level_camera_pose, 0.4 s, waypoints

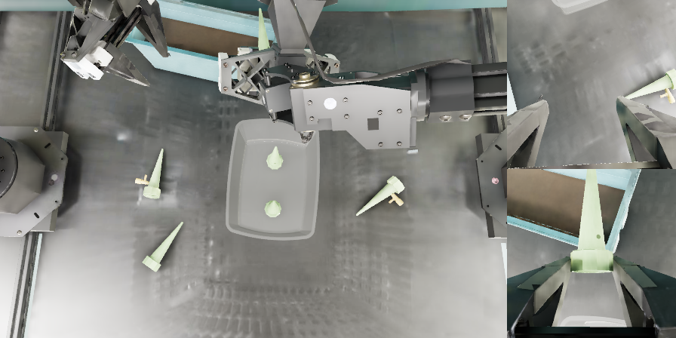R 3 496 282, -20 74 65, 98 19 8, 29. L -160 479 270, 45 84 -30, -45 -8 -89, 47. Camera 686, -3 97 24, 100 3 0
R501624320480574565598519508029 L460620317545584470455492411047

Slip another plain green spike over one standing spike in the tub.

R503621311453550573585505552000 L472615321567547443437495422048
